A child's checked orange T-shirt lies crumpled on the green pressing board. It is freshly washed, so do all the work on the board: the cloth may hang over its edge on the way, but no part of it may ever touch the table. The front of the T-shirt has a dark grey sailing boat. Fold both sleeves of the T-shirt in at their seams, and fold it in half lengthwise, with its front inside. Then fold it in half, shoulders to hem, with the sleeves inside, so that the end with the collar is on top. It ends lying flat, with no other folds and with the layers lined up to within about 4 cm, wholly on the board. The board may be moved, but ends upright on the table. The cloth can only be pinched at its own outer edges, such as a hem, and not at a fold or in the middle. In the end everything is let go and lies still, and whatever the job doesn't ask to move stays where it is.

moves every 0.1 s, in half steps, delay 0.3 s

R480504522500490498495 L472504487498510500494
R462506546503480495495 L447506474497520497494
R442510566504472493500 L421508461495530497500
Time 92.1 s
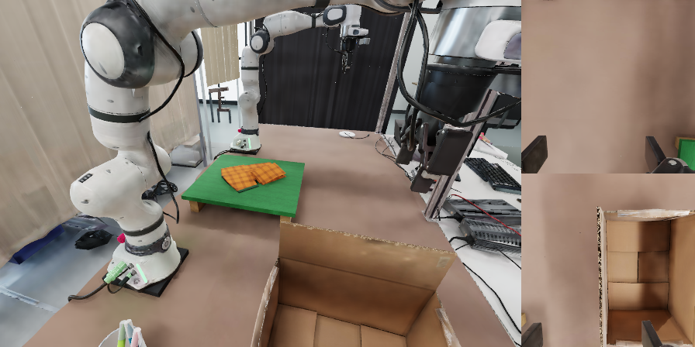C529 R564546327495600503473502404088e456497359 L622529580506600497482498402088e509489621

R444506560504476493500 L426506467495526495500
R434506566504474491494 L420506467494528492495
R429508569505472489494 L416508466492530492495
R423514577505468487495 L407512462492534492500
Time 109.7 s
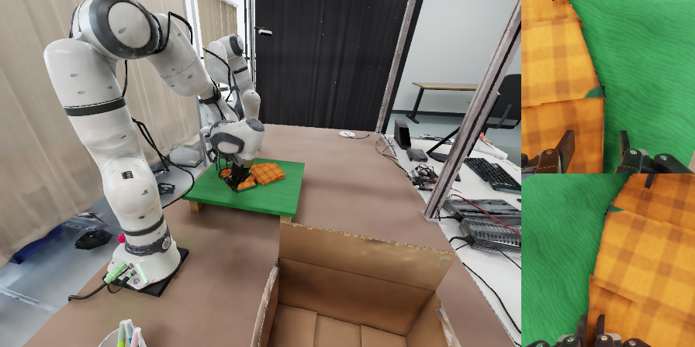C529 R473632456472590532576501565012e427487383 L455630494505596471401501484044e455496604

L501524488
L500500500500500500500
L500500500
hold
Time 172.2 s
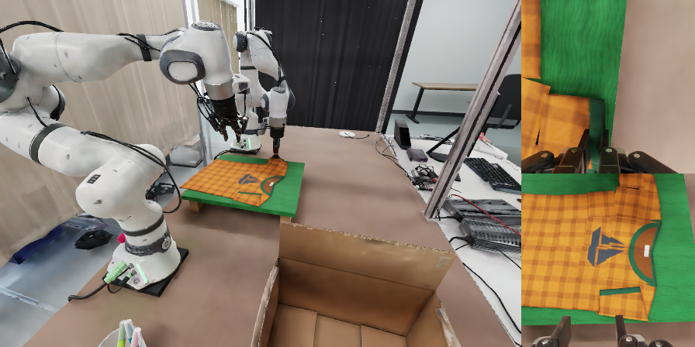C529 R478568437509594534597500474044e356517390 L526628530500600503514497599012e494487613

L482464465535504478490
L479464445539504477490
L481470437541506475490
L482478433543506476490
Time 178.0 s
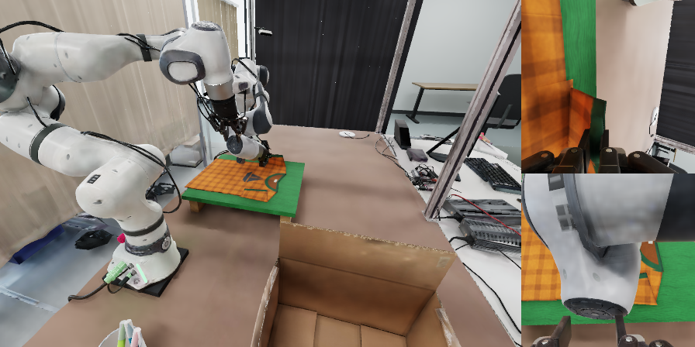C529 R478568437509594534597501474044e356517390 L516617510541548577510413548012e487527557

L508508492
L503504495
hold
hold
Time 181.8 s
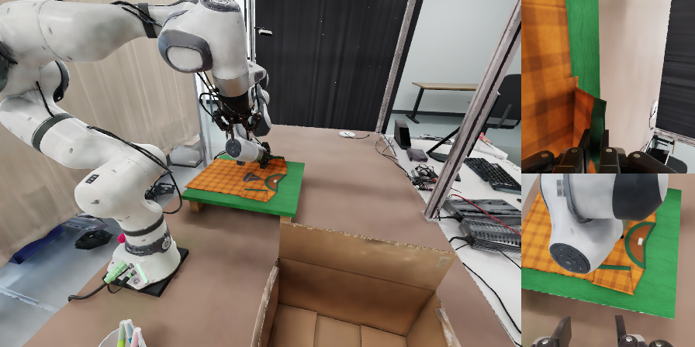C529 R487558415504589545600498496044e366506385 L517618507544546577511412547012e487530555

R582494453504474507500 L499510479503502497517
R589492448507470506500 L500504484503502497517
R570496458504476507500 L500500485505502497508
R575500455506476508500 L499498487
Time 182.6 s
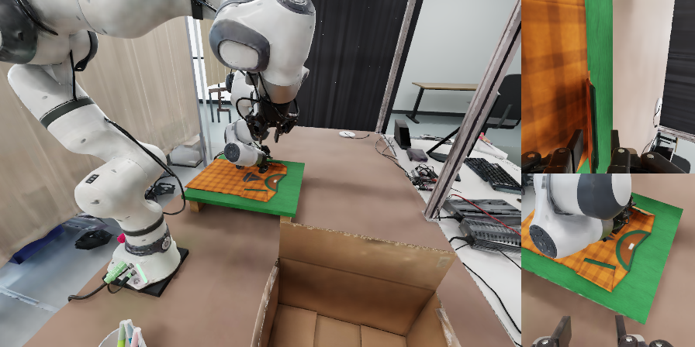C529 R509556402491584553598497520044e397489376 L516622503545547576512412546029e486536552

R531508477498490508500 L487474476490500508500
R517506484496494507500 L483464469484498513500
R508504485497494505500 L477458467482498514500
R506506485495496505500 L482440481476496523508
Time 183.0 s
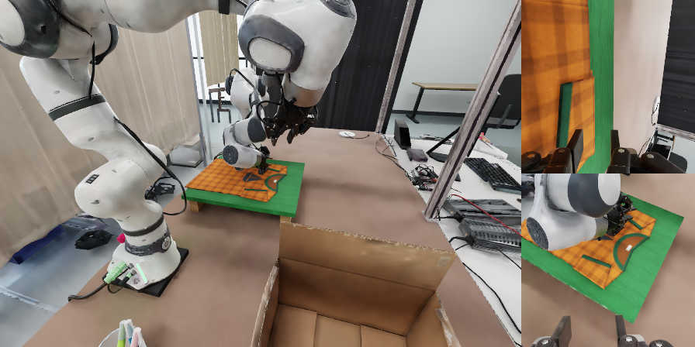C529 R517555398486582556596497528044e409486374 L516622502546546576511412546029e486538551

R505508487497498505500 L485422494467496531508
R506508491 L483422496462494538514
R505506495 L480424497457494541508
R502504499 L463452482457490539506
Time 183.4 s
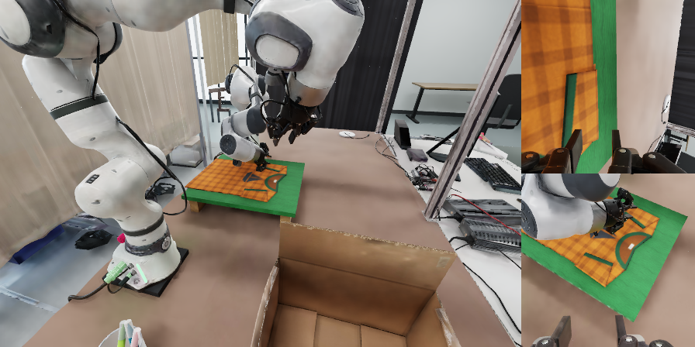C529 R519555397484582555595498531044e412486373 L514617496545552573515416551030e485537552

L446480468459488539500
L452502479470490528500
R498496501 L446522470475490527500
R498496501 L440532458475488527500
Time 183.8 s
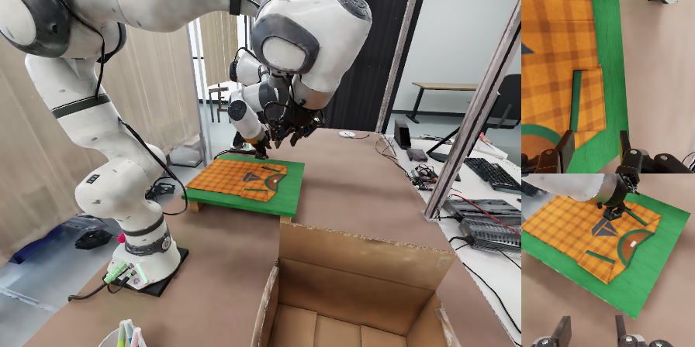C529 R520556396482582554595501531044e415486372 L512604489531573560528432568045e491522560

L440532452473486526500
L439530441473482526500
L434528434470480528500
L439526433473480526500
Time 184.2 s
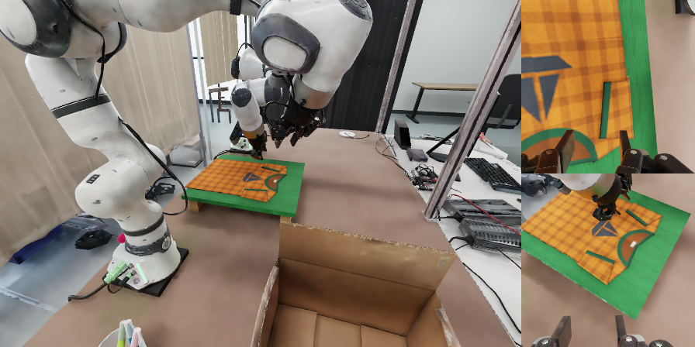C529 R520556396482582554595501531044e415486372 L506605484521582553534443575045e493520562

L436526428473478526500
L433526421470478528500
L436524426473478526500
L435522424472478528500
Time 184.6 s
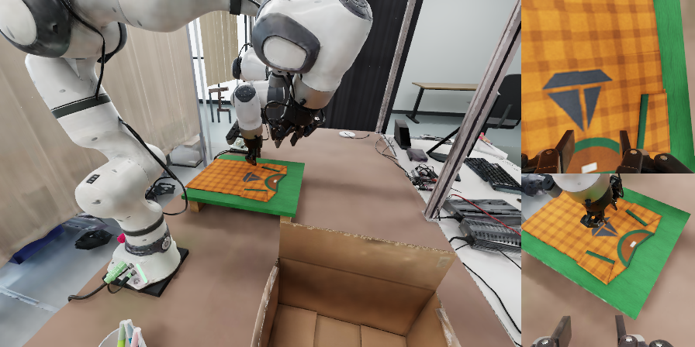C529 R520556396482582554595500531044e415486372 L499608475509590543537457582045e494520561

R498504500 L434522419472476528500
R498504500 L439518425475476527500
R498504500 L437520422474476529500
L437520422474476530500
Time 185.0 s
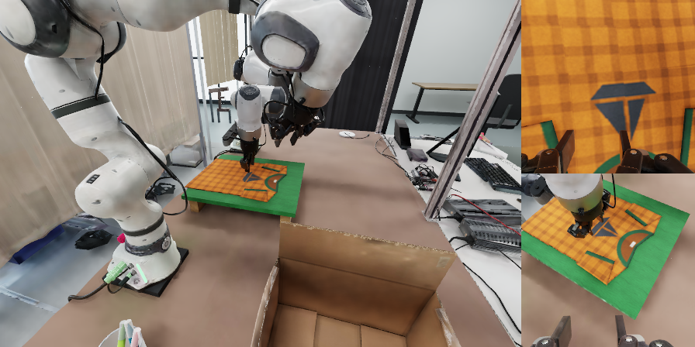C529 R520555396482582554595500531044e415486372 L490612464495595531537473589045e496523560

L442518428474476529500
L453524443480478522500
L462530455485482517500
L467530467490484514500
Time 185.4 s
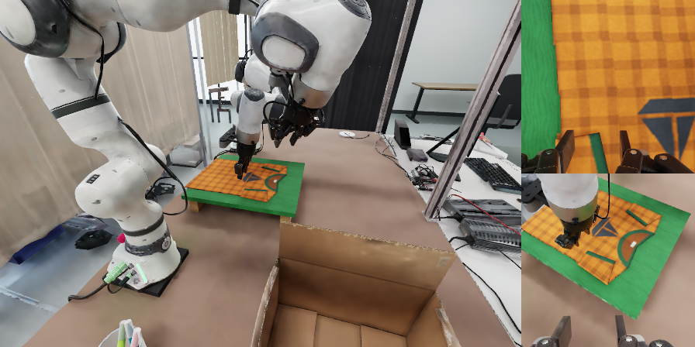C529 R519556396482582554595501531044e415486372 L482616453482597518535489593045e498526558

L473520477493486513500
L482518483495486511500
L487514486496486509500
L490514489496488507500
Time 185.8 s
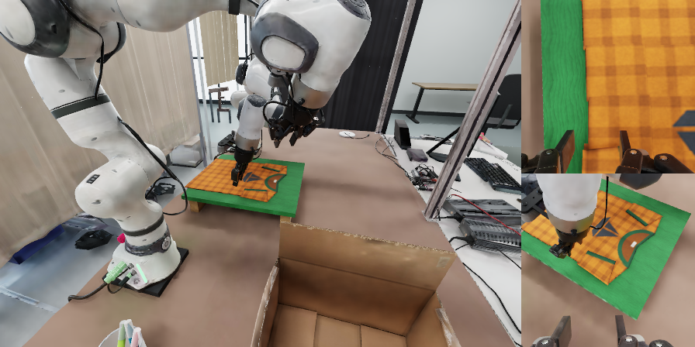C529 R519556396482582554595501531044e414486372 L478621447476596512532496595045e499529557

L488514489496488507500
L488514491496488507500
L488514491494488507500
L490514491494488507500
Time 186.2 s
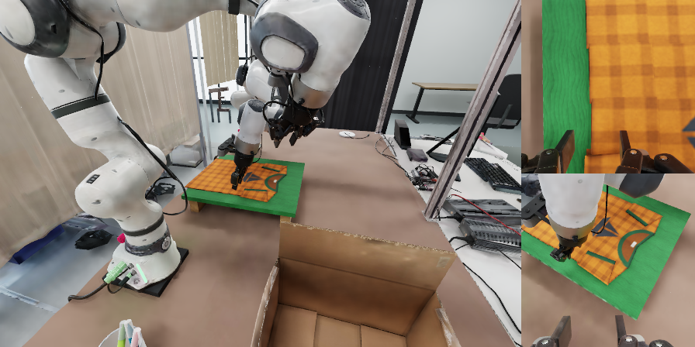C529 R519556396482582554595501531044e414486372 L477624447475596511531497595045e499530556

L489510493497488505500
L490504498497490505500
L490500498497490505500
L491496496497490505500
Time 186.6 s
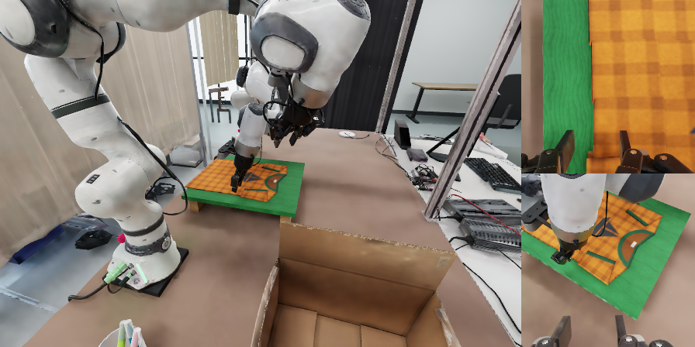C529 R519556396482582554595501531044e414486372 L477627446474596511531498595045e499532555

L491496496497490505500
L491496496497490505500
L492496498497490505500
L495498503499492504500
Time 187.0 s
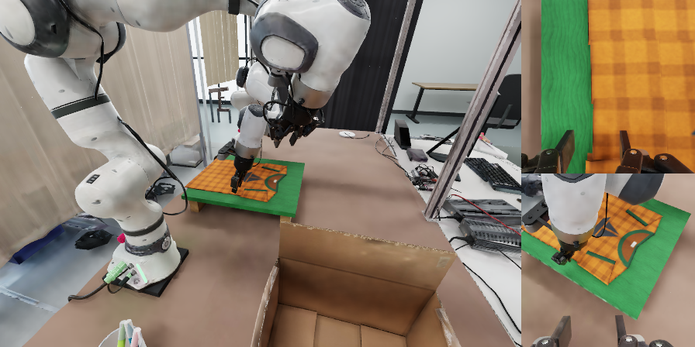C529 R519556396482582554595501531044e414486372 L477627446474596511531498595045e499532555

L498496508500494500500
L499494510
L500492508
L500492506
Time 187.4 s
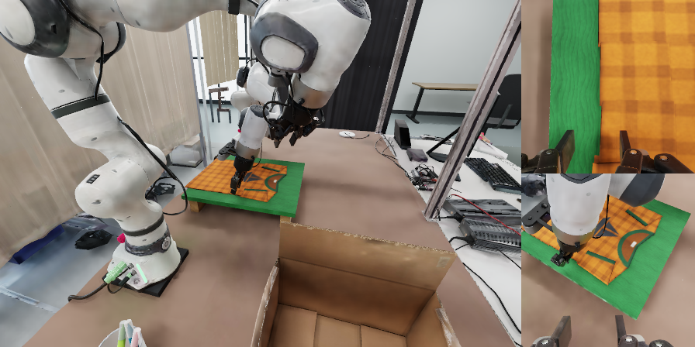C529 R519556396482582554595501531044e414486372 L476628444471595508528500596045e500532555

L501494504
hold
hold
L502504499
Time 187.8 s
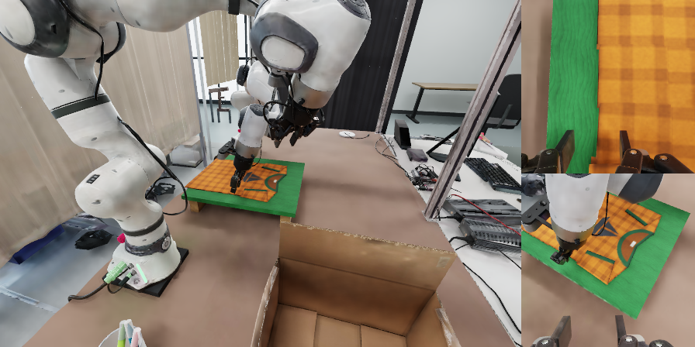C529 R519556396482582554595501531044e414486372 L475627445471595508526500596045e500530556

L503504497
L503502497
L503502497
L501502496
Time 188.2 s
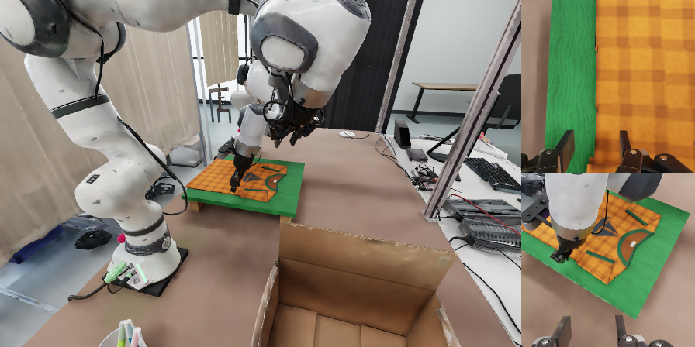C529 R519556396482582554595501531044e414486372 L475627446472596508526500596045e500530556

L501502496
L501502496
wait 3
L499502496
L494512499500504500500
L489522501
L486532505500508500500
L484540506500510500500
L490536506500510500500
L495528503500508500500
L501518502498506500460
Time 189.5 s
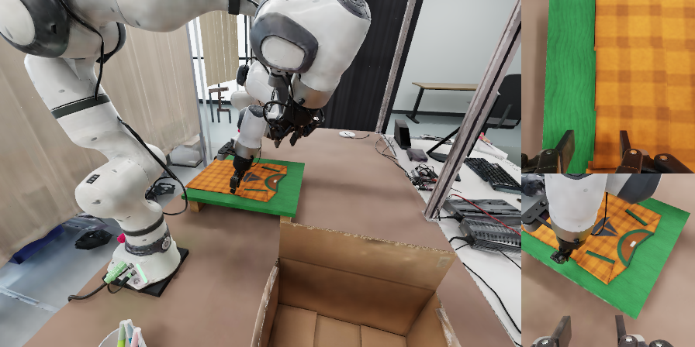C529 R519556396482582554595501531044e414486372 L474629446471595509527499596045e500530556

L504508501498504500460
L504504501498504500460
L504502501498504500469
L503502503498504500479
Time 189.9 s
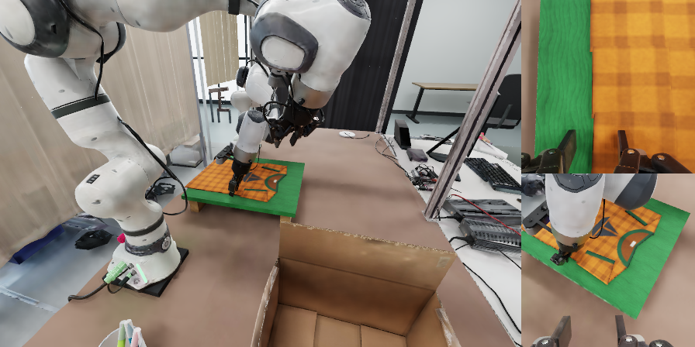C529 R519556396482582554595501531044e414486372 L473632447471595509529499596036e499532555

L503502503498504500488
L503502503500504498488
L503500505500504498488
L504462509494504500490
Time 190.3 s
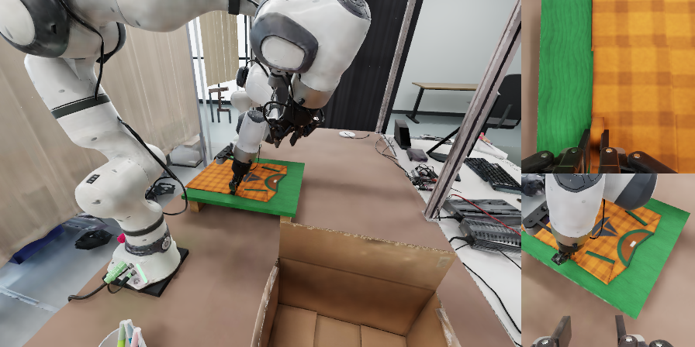C529 R519556396482582554595501531044e414486372 L473632446471595509529500596012e500532555

L507426514487502503490
L510392527482502506490
L513370545480500505490
L516366566480500507490
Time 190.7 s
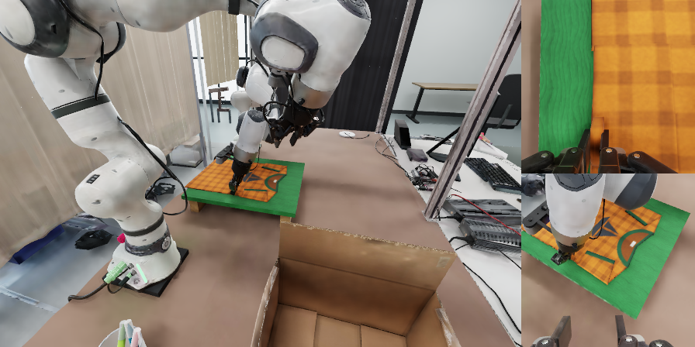C529 R519556396482582554595501531044e414486372 L473632446471595508530501595012e500532555

L516372583480500507490
L518386600480500507490
L521398611480498507490
L525412622478498507490
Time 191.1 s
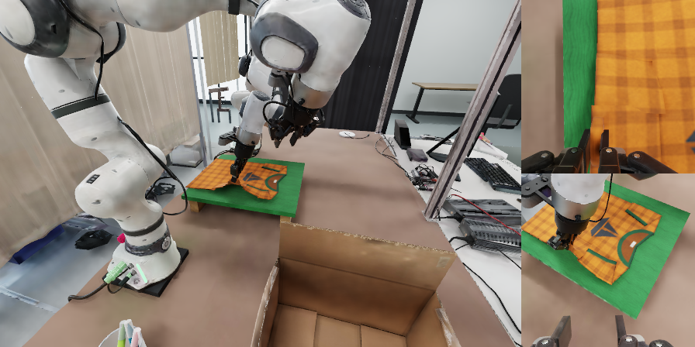C529 R519556396482582554595500531044e414486372 L475614447468595497531513594012e503518565

L529422629478498507490
L526444616483498504490
L521462596485498500490
L512476573490498499490
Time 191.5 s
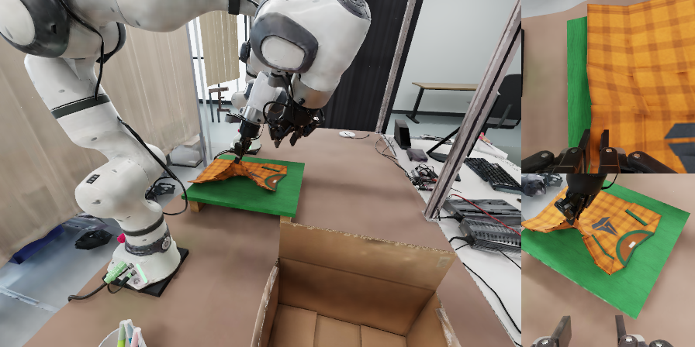C529 R519556396482582554595500531044e414486372 L478601456463592488530524592012e504504579

L503482552492498500490
L498484539491498502490
L497482528493498502490
L498480524493498502490
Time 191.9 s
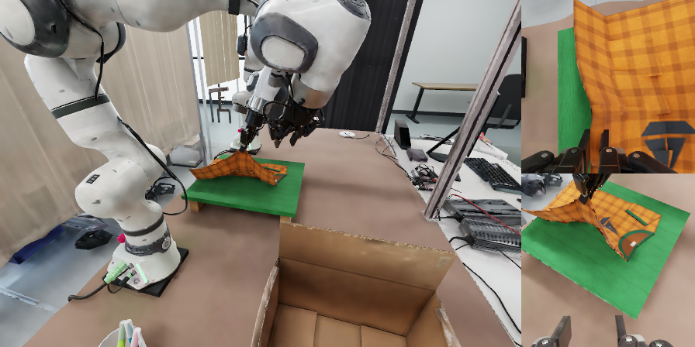C529 R519556396482582554595500531044e414486372 L483594471462590481530532590012e499493596

L497480522493498502490
L497478520493498502490
L494480515493498502490
L493482511495498503490
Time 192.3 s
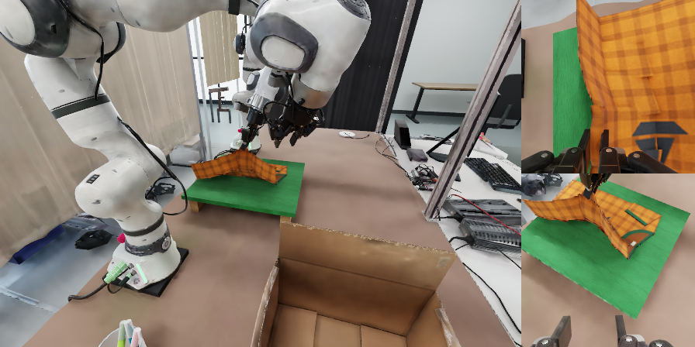C529 R519556396482582554595500531044e414486372 L484594475462590479529534589012e496491600

L491482504
L491484502
L490484499
L490484499
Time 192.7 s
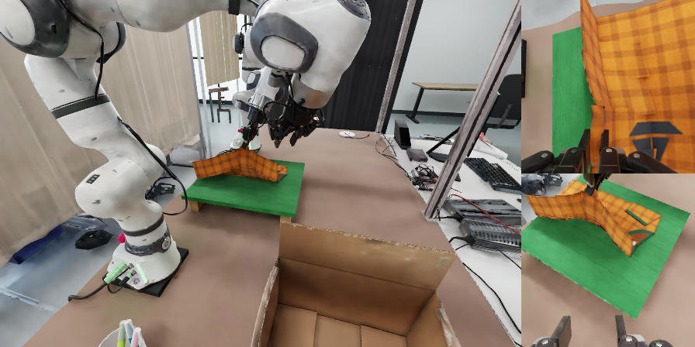C529 R519556396482582554595500531044e414486372 L485593478461589477529535589012e494490603

L492486500
L494490500
L498494501
hold
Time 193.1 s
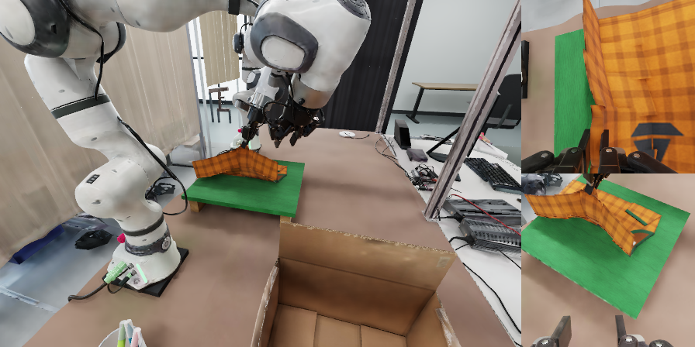C529 R519556396482582554595500531044e414486372 L484592478461589476528536589012e494490603

hold
hold
hold
hold
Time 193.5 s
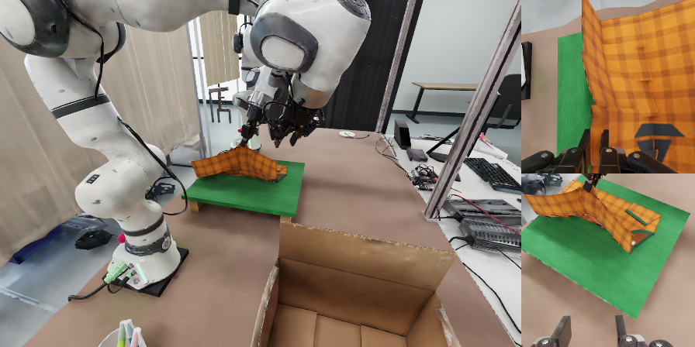C529 R519556396482582554595500531044e414486372 L483591478461589476528537589012e493489605

hold
L508502525494500500490
L517502554489500503490
L526502577485500502490
L534508595484500500490
L536512602482498499490
L535514600482498499490
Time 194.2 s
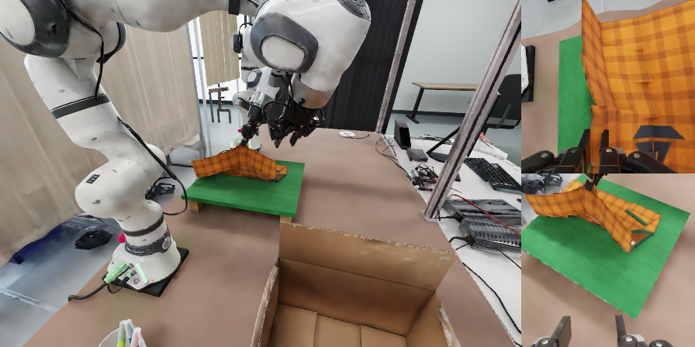C529 R519556396482582554595500531044e414486372 L483591479458587474527540588012e492489606

L531526597482498499490
L530534592482498499490
L522538584483500502490
R504516526496506501500 L508550566484502504490e663510583
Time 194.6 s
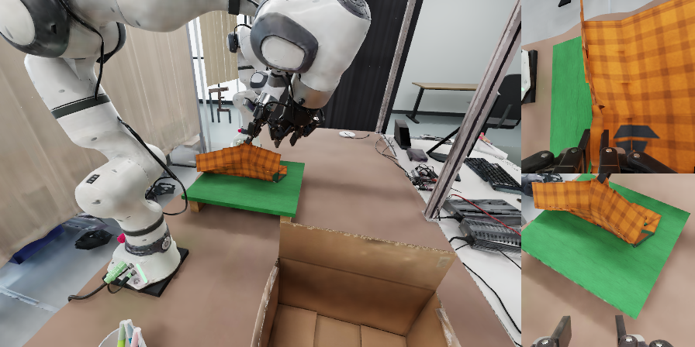C529 R519556396482582554595500531044e414486372 L489594493456583465526549583012e484487617

R506534551489512501500 L501568560486502505490e701524570
R506546574485518502500 L497588559488504505490e721536554
R501536562489516503500 L491590553493506504490e711540539
R498534565489520501500 L484608554496508507490e702544518
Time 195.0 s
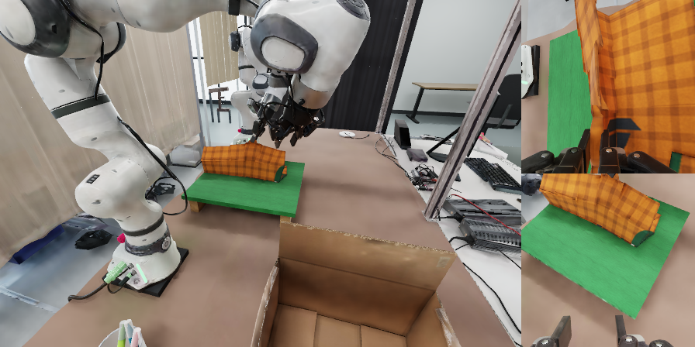C529 R520557397483583553595500530044e414486373 L494595501457580458524555580012e488486627

R500534566487524501500 L477622550500508508490e696552500
R500538574485526500500 L474628547502508509490e684556483
R495528561489520501500 L470606536502506507490e653552481
R496530565489520501500 L476582539502506507490e624548499
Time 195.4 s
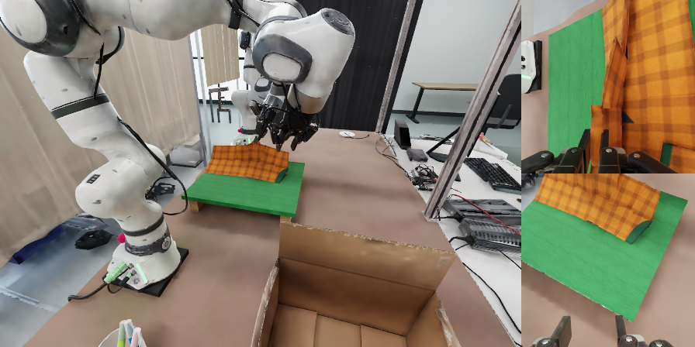C529 R522564406485586549597503524044e414486375 L497599504459578453524559577012e502488632

R500532566487522501500 L484550539500504506490
R502540575485526502500 L499520537
R499528562489520501500 L505504520
R500532564489520503500 L513504522e545530540
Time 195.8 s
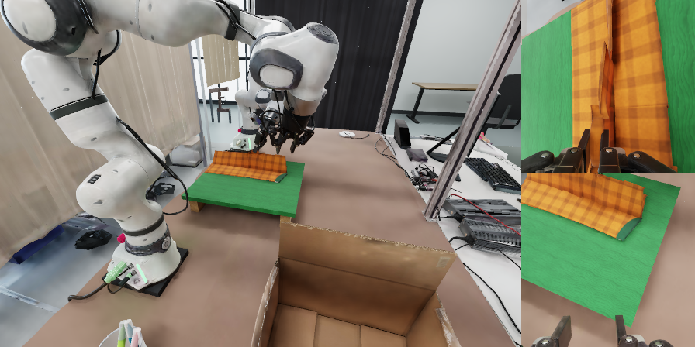C529 R523570416489589544599504515044e413486377 L495614512456578456525558578012e519493631

R504536565487522503500 L518510525e544530544
R508544574485524502500 L521514532
R506536559487518503500 L515508522
R507540562487518503500 L513514516
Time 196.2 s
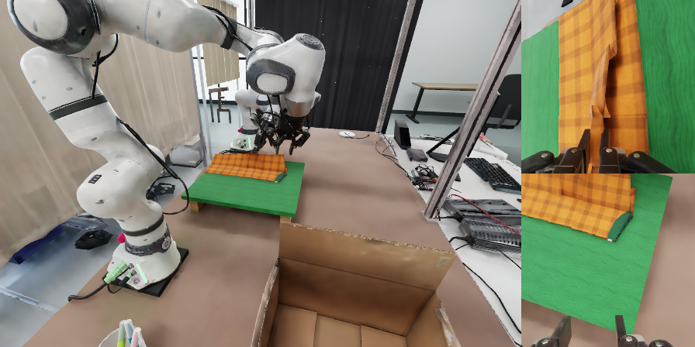C529 R523576425493592539600505506044e413486379 L495617517454578457525558577012e525496636

R511542563484520504500 L514524512e544530513
R513548571483522504500 L515536512e548534504
R510536558487516503500 L511528505
R512536565487518503500 L504518499500498500517
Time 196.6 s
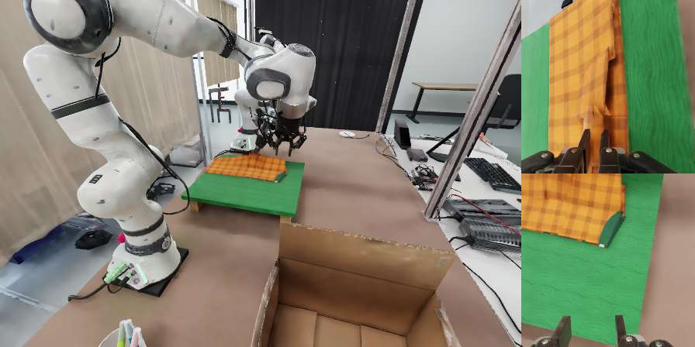C529 R524582435496594535600506496044e415486380 L496620522454577456524559577012e529499641

R515534570485520502500 L502516500502498499517
R519540581483522504500 L504514499505498497517e518512494
R516530568487516503500 L508510494503498495508e518512494
R517532572489518503500 L511504488
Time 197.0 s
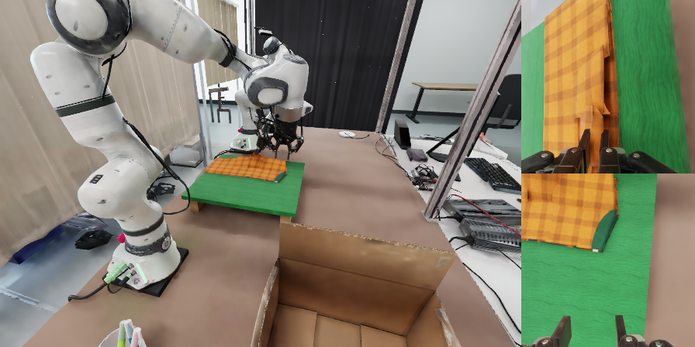C529 R524589443498596528599506487044e420487382 L497622524453576455524561576016e534503643

R521536573489520503500 L507500487
R522542584485524502500 L507498489
R517532570489518503500 L506498491
R518536577489518503500 L512484509503500497500e489498526
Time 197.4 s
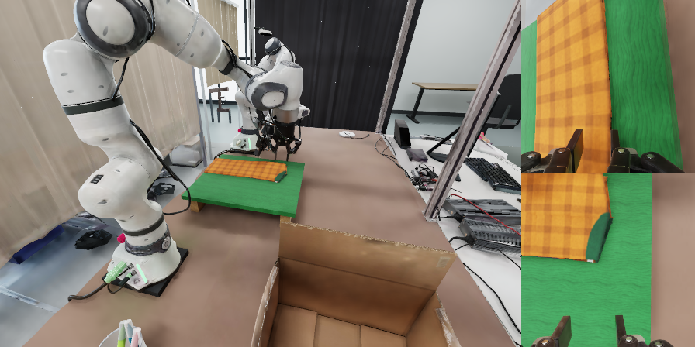C529 R525595452499598521597505478044e428487383 L497624524454577456525559577029e536504643

R522538578489520503500 L514470524508502494500e466490551
R523544586487524503500 L516460541512502493500
R519536571491518504500 L514468543512504495500
R520540575489520503500 L509456537517504492513
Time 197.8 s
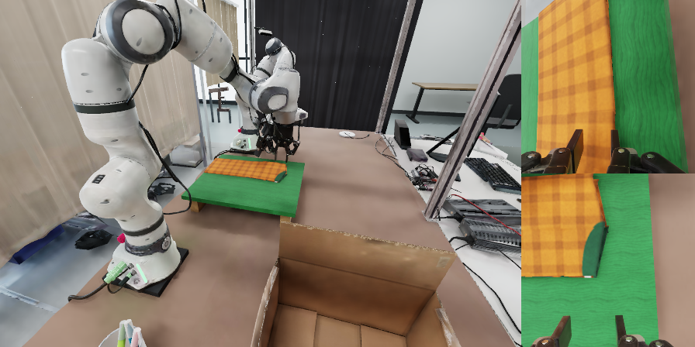C529 R526601461500599514595504470044e438490384 L498623523455578456525559577029e536504644

R523544574485522502500 L500440531521506489513
R523550578483524502500 L497422526527508484510
R519564573483522504500 L516416527527496490500
R519576563483520504500 L531416531528486497500
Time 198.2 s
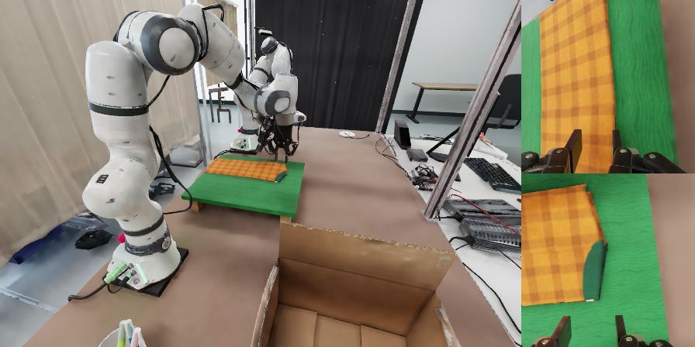C529 R527607472501600510592503462044e449494387 L500616526458581459527554579036e530502651

R520560536484516504500 L529444532520486501500
R521564516487512503500 L536450538519478507500
R520566501489508501500 L541452543519470513500
R518550492490506499500 L545446549520464518500
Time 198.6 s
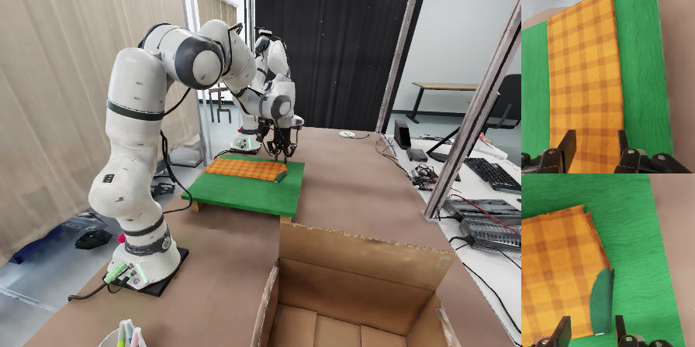C529 R527615483501600505589502454044e459500392 L502603527462586466527545585042e522500658

R516532496492506498500 L549438550520462519500
R515516500493506496500 L547434549519460521500
R514506502495506497500 L544432546519458523500
R514504502493504494500 L540430545519458523500
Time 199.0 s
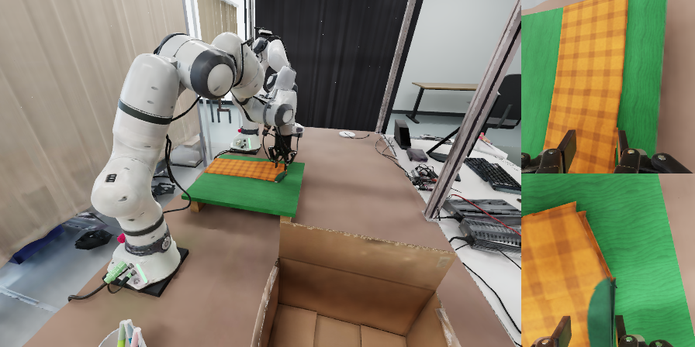C529 R528623484498600503588503452044e464505395 L510596530463587466509540591042e518502665

R513504499493504496500 L536432544519458523500
R509506498495504497500 L537432542519458523500
R505506497 L535432542519458523500
R503504495 L535432542518460525500
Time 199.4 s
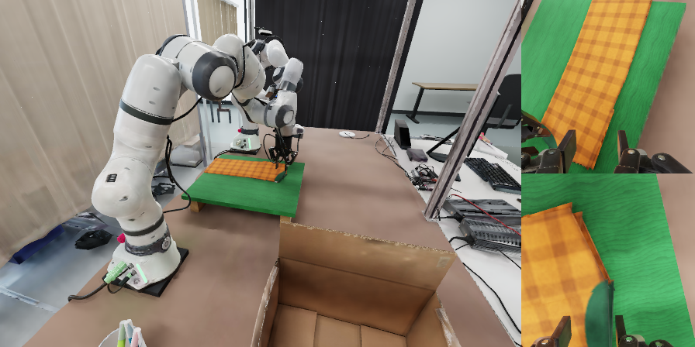C529 R529624484499600502587502452044e465506396 L520586534463585463484534593042e513504672

R501502494 L535432542518460525500
R499500496 L533432539518460525500
R497498497 L533432539518460525500
R497498497 L528436536519462523500
